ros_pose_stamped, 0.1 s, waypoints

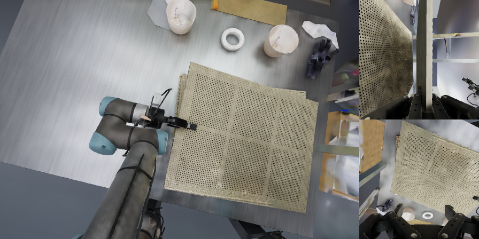R 372 -228 423, 47 13 -87, -29 96 -2, 88. L 479 169 154, -3 -99 -12, -1 -12 99, 10. Camera 435 231 686, 12 -2 -99, 20 -98 4
right_pose: {position: {x: 0.3723, y: -0.2278, z: 0.4226}, orientation: {x: -0.143, y: 0.957, z: 0.029, w: 0.252}}
right_gripper: {position: 0.0876}
left_pose: {position: {x: 0.4788, y: 0.1690, z: 0.1540}, orientation: {x: 0.748, y: -0.011, z: -0.007, w: 0.663}}
left_gripper: {position: 0.0100}

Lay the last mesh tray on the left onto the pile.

left_pose: {position: {x: 0.4828, y: 0.1698, z: 0.1480}, orientation: {x: 0.752, y: 0.008, z: 0.011, w: 0.659}}
left_gripper: {position: 0.0000}
